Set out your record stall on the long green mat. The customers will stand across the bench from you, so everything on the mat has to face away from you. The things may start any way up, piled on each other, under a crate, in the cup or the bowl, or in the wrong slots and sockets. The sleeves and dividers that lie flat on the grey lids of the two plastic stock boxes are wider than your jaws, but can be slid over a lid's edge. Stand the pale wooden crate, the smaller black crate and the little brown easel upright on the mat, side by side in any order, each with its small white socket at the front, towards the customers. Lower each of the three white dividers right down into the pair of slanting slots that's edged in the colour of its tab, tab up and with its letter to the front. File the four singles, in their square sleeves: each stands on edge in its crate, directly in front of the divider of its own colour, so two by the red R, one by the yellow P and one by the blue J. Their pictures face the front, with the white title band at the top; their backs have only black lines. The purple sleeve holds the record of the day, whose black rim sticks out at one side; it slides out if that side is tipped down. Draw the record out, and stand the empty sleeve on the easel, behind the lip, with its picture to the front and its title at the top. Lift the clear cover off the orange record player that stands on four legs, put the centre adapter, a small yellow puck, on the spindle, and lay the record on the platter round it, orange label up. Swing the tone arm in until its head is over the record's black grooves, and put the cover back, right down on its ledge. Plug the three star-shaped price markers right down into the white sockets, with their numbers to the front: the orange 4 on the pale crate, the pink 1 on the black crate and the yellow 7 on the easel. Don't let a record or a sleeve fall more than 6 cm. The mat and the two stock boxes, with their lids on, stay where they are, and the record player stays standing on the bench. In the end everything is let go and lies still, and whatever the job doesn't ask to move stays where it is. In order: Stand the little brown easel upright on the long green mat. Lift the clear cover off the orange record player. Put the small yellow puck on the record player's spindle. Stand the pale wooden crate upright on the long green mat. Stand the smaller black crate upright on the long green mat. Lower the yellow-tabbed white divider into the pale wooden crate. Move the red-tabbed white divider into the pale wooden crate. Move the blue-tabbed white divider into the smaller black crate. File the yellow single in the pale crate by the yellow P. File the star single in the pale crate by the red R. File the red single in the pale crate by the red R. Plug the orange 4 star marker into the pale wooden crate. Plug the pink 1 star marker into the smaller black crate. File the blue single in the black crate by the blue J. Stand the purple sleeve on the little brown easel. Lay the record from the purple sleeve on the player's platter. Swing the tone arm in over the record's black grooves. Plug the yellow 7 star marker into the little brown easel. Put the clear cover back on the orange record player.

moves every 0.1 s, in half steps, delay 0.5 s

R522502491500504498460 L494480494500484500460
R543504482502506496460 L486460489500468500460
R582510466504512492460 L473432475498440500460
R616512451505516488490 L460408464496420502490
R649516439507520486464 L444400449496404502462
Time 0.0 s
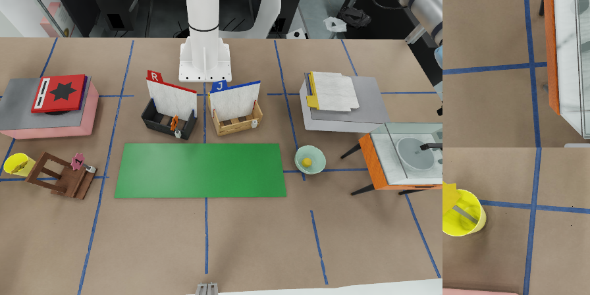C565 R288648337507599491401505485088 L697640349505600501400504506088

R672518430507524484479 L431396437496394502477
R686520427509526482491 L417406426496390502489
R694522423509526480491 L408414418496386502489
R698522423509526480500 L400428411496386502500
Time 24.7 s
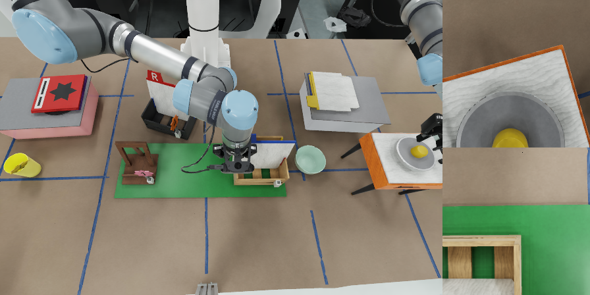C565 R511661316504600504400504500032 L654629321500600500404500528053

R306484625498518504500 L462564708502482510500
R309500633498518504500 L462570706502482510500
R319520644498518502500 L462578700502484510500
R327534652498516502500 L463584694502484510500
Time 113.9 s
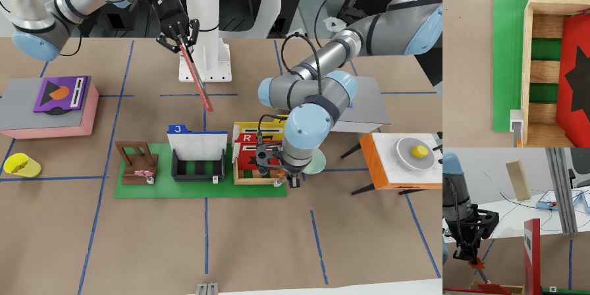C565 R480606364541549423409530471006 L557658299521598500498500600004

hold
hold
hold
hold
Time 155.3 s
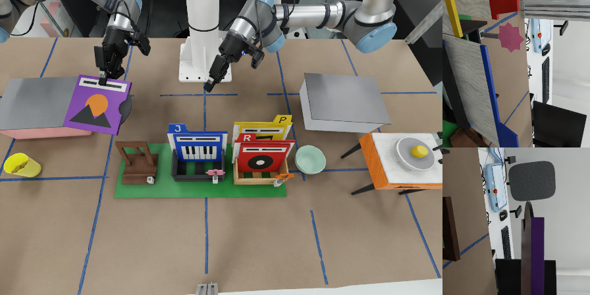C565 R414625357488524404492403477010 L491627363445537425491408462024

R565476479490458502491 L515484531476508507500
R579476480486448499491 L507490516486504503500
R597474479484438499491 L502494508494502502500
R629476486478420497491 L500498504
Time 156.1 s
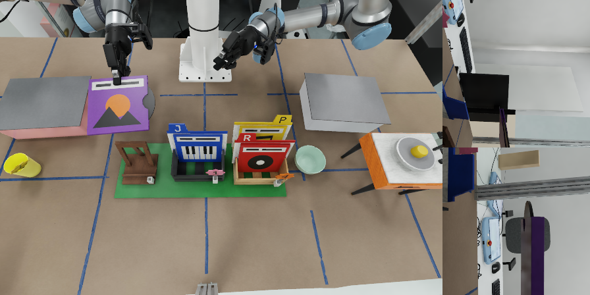C565 R427621354514521403499402479010 L497619376433500425500400499024

R642482549461410484491
R594484541471438489491
R553488527480464491491
R527492515488480495491
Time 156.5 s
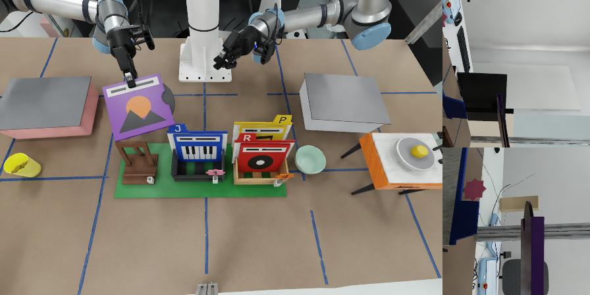C565 R442622353542517411503402482010 L496619377433500426500400500024

R512496507494492498491
R504498502
hold
hold
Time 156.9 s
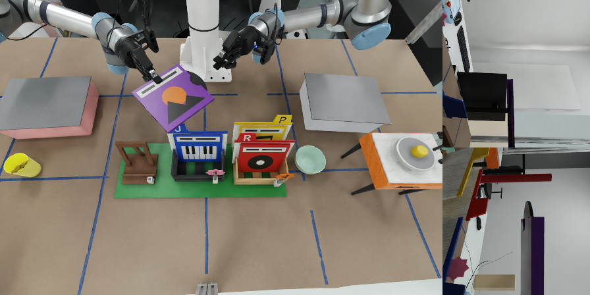C565 R458620358572502430501400498010 L496619377433500426500400500024

hold
hold
hold
L485500485
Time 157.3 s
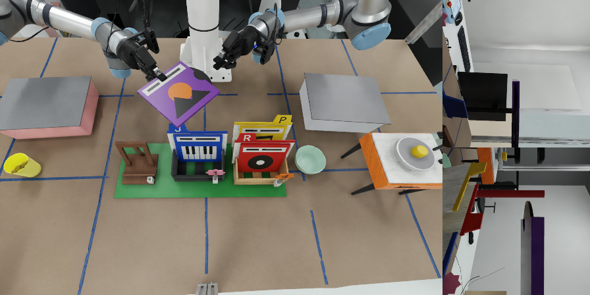C565 R460620359574500433500400500010 L496619377433500426500400500024

L467500470500500502500
L448502451
L433504439502500504500
L435504439
L441504441
L458502458
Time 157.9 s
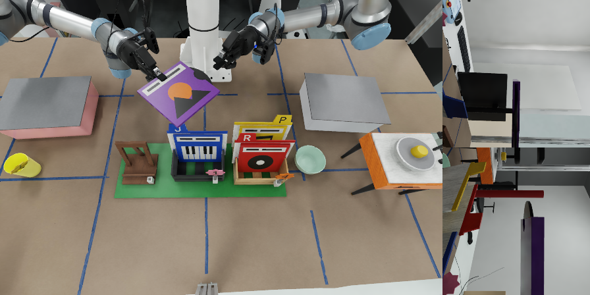C565 R460619359574500433500400500010 L496619376433500425500400500024

L473502473
L487502485500500500476
L494502496500500498476
L498502500500500498476
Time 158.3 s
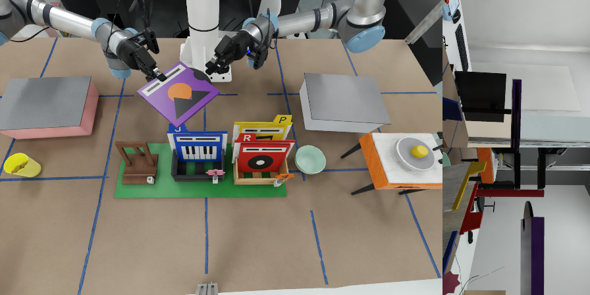C565 R460620359574500433500400500010 L488619369433499425502400499024

hold
L500500502500500500489
hold
hold
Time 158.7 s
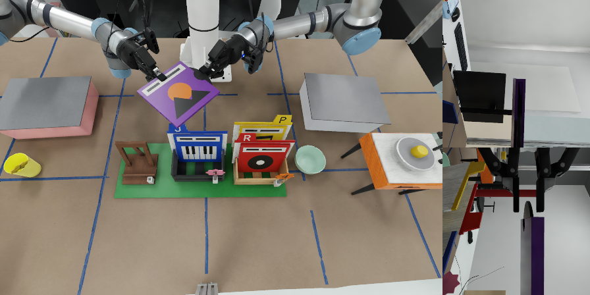C565 R460619359574500433500400500010 L485619366433499425502400499024

hold
R491500488 L511500515
R479500475 L523500525
R468500462 L532502538
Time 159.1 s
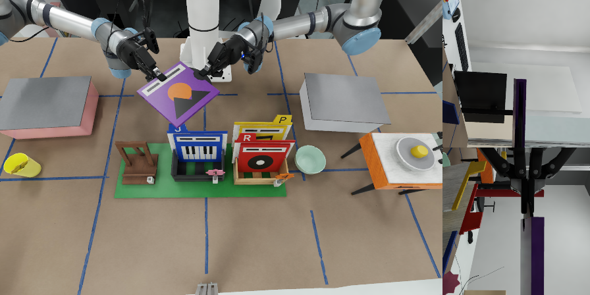C565 R460619359574500433500400500010 L485619366433499425502400499004

R460500454 L540502544
R456500450 L544502548
R454500448 L546502550
R452500448 L546500550
R453502446 L546500550
R454502450 L544500548
R456502452 L542502546
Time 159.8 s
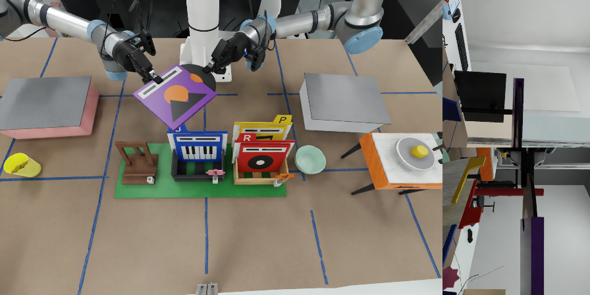C565 R456619355574500433500400500010 L489619370433499425502400499004

R466502464 L530502533
R477500475 L521502521
R487500483 L511502513
R492500490 L506500506
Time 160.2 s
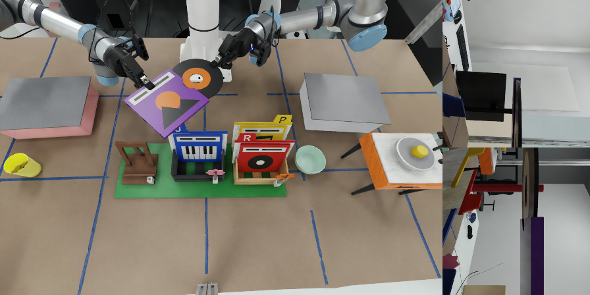C565 R451619349574500433500400500010 L495619376433499425502400499004

R494500494
R496500496
R498502498
R498502498
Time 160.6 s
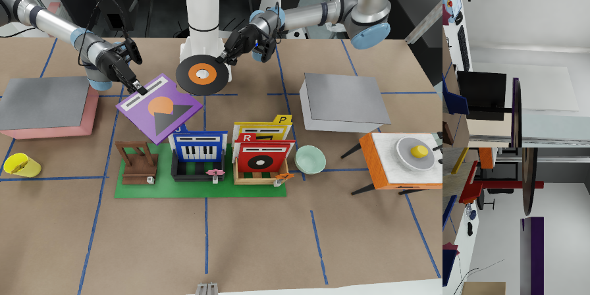C565 R447619345574500433500400500010 L498619380433499425502400499004

hold
hold
hold
hold
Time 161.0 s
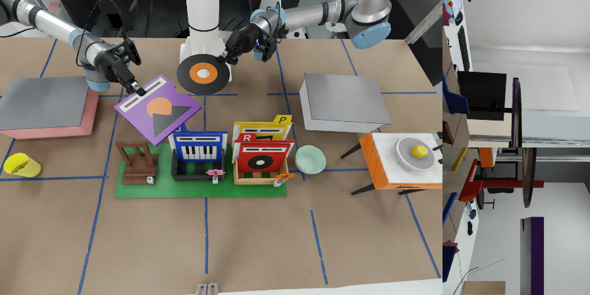C565 R447619344574500433500400500010 L499619381433499425502400499004

R492500490510506504490 L527502489500494500497
R483502479522510509490 L553504480500488500497
R464508458541522518490 L602508463500478500497
R449514439557532527491 L641510449500468500497
R437528429570540533490 L675512436500460500497
R428538420578546538490 L698512429500456498497
R424552420584550538490 L712512426500454498497
R422564424586552540490 L718512424500452498497
R425576432588554540490 L722512422500452500497
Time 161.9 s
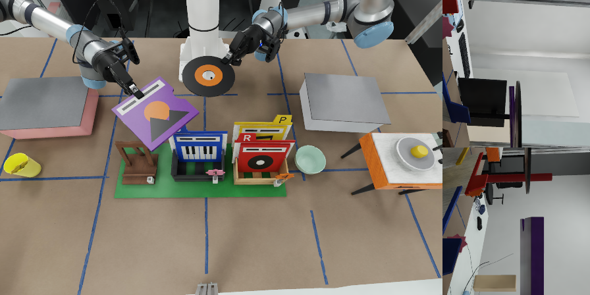C565 R444620341570511429504401489010 L506620378438499422502400499004

R431584441590554540491 L724512423500450500497
R438594451590554540490 L724512423500450500497
R448600461590554540491 L724512423500450500497
R457598472584552538491 L724512425500450500497
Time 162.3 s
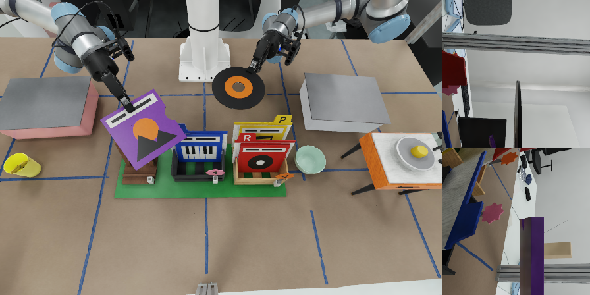C565 R437626331552545427515411456010 L529622370453500412501400499004

R467594480578548536490 L724514425500450498497
R477576487565540529491 L726514425498450498497
R484562491553532523490 L726514425498450498497
R490540496535522516491 L726512425498450498497
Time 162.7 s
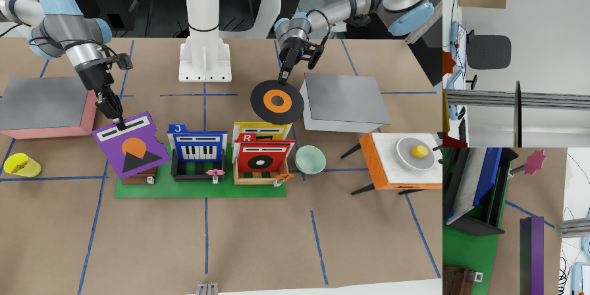C565 R429637323527576441515437424010 L556624360472500404502400499004

R496524498522512509490 L726512425498450498497
R498512500512506505490 L728512425498450500497
R500504500506504502490 L728512427498450500497
L726512427500452500497
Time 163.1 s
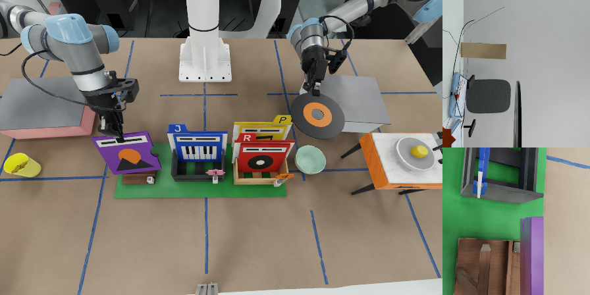C565 R425648321505594465507465407010 L582625351492501400502400499004

L724514429500452500497
L699512437500456500497
L679512444500462500497
L644510457500468498497
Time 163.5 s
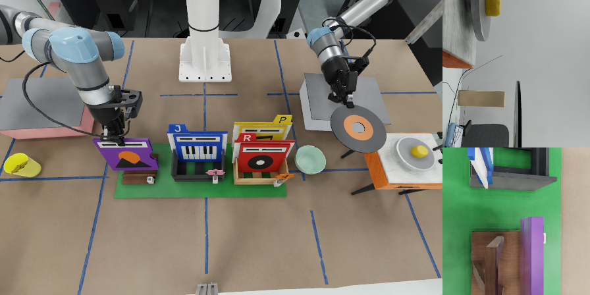C565 R424651321500596473503473404010 L608627342513500401501400500004

L616508465500474498497
L579504478500482498497
L549504486500490500497
L526502491
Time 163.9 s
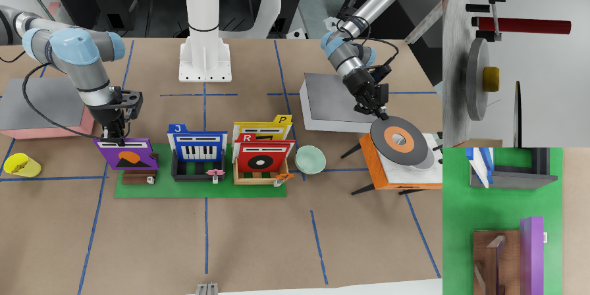C565 R424651321500597474502474403010 L633629333531500405501400500004

L512502495
L506500496
L504500498
hold
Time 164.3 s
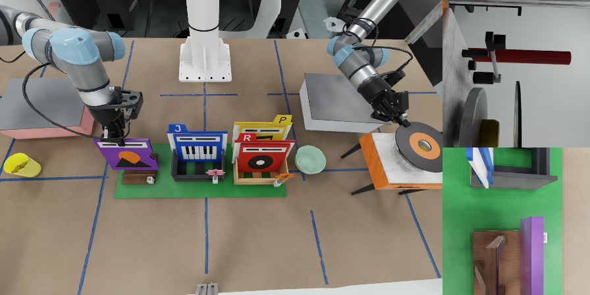C565 R424651321500597474502474403010 L646629330540500408501400500004

hold
hold
hold
hold
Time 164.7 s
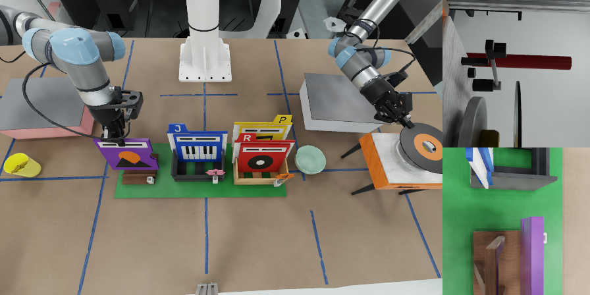C565 R425651321500597474502474403010 L647629329541500409501400500004

R500516500498498500490 L500512502
R502530502 L500524502498500498497
R502544502496498500491 L500528502
R502554502 L498532502
R502552502 L498526502
R500548502 L498522500
R500536500 L498516500
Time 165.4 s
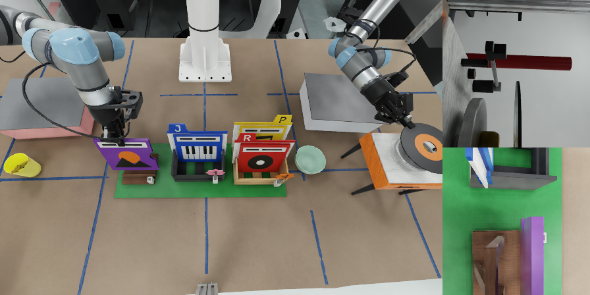C565 R424652320500596473502473404010 L648630329541500409501400500004

R500524500 L498514500
R500514500 L498512502
R500508500 L498512502
R500506502 L498512502
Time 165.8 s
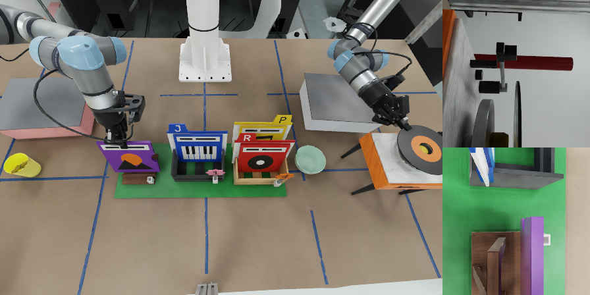C565 R425657321500596472503472404010 L648633329541499409500400501004

L498512502
L498510500
L498508500
L498506500
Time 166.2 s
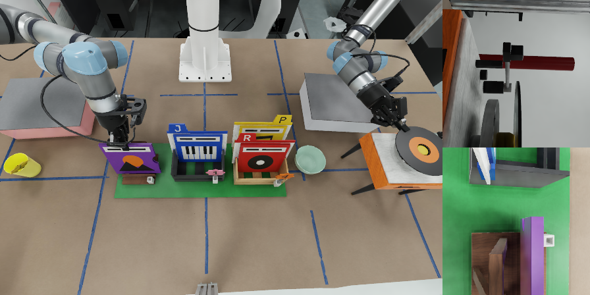C565 R425660321500596472503472404010 L648635329541499409500400501004

hold
hold
hold
hold
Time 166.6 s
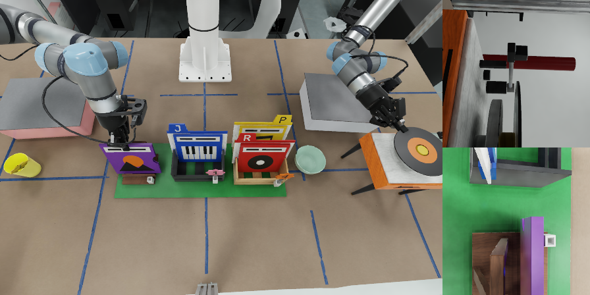C565 R425661321500596472503472404010 L648636329541499409500400501004

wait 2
L500510500
L500520500
L500522500
L500522500
L500516500
L500510500
L500506500
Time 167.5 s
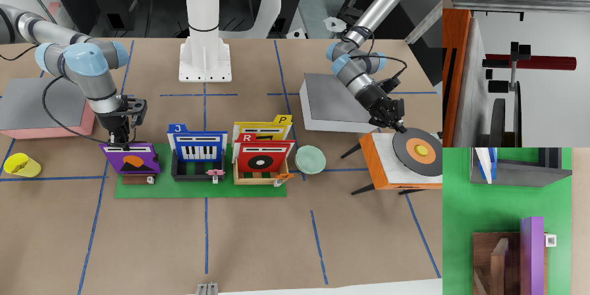C565 R424661321500596472503472404010 L648637329541499409500400501004

hold
hold
hold
hold
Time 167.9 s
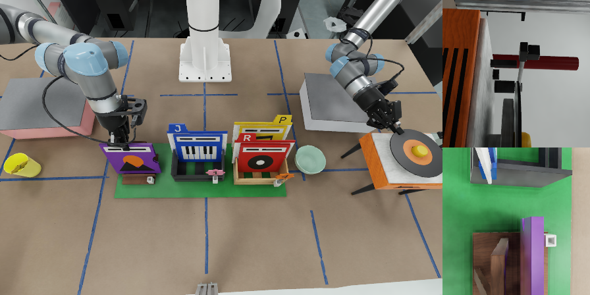C565 R425661321500596472503472404010 L647640329541499409500400501004

R500498498500500498514 L500500500500500500514
R500498500500500498510 L500500502500500500511
R500486504500500500510 L491498524502500500511
R500474510500500500509 L482498545502500500511
R499458516 L483486559512512493510
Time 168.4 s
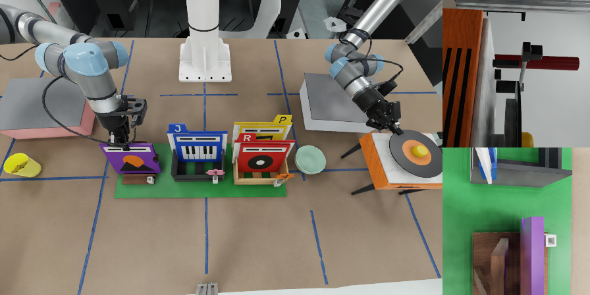C565 R425661321500596472503472404010 L647640329541499409500400501004

R499448522 L487476567523522485508
R491436526502498502509 L497462566537538476509
R483430529504496504509 L507452562548548468509
R443442517510486510509 L519440561558560463500
